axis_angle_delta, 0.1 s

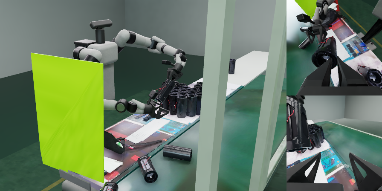R 502 -56 159, 50 85 -18, 85 -52 -7, 82. L 430 118 261, -17 -69 -70, -86 45 -24, 15. Camera 1313 -1445 828, -53 77 -34, 82 57 0

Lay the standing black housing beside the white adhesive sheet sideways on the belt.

right position: -3.3 2.3 -1.1; rotation: 0.40 -0.39 0.83 9.1; gripper: 8.3
left position: 0.0 0.0 0.0; rotation: 0.83 0.18 -0.53 0.1; gripper: 0.0
